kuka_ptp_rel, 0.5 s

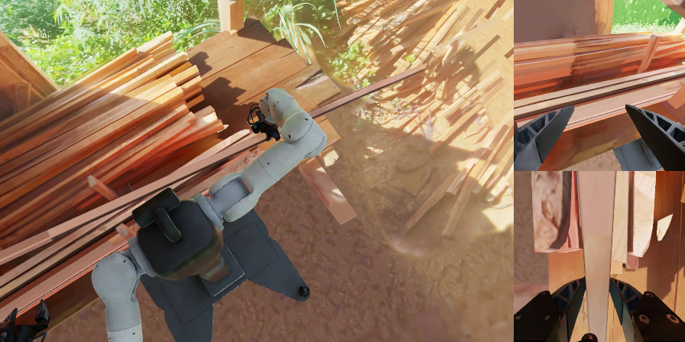R joints -85 26 43 -100 25 -16 47, 232 -498 126, 0 15 -99, 100 -2 0, 31. L joints 163 -65 -176 -101 -41 14 -77, 117 541 270, 78 -23 -58, -30 -95 -1, 80. Camera -281 -94 1563, 27 -18 -95, -57 -82 0

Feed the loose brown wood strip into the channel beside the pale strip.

R: PTP_REL {A1 -0.41, A2 -0.80, A3 1.23, A4 0.73, A5 -0.05, A6 0.36, A7 0.86}
R: GRIP(0.0)
